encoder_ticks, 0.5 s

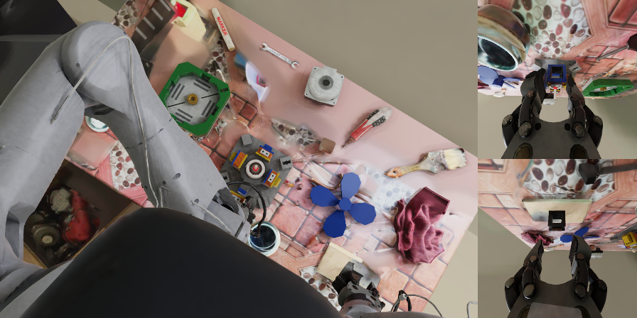R joints 20 -66 -86 -130 -107 -21 50, 247 -252 87, 41 2 -91, -5 100 -1, 52. L joints 7 -78 36 -111 77 -51 -54, 244 49 81, 26 2 -96, -9 100 0, 36. Camera 198 8 1078, 13 8 -99, 54 -84 0
2281,1297,1071,565,829,1814,2615,52,2125,1161,2458,785,2928,1473,1432,36

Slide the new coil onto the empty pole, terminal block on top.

2281,1297,1071,565,829,1814,2615,53,2083,1091,2544,823,2938,1560,1499,0
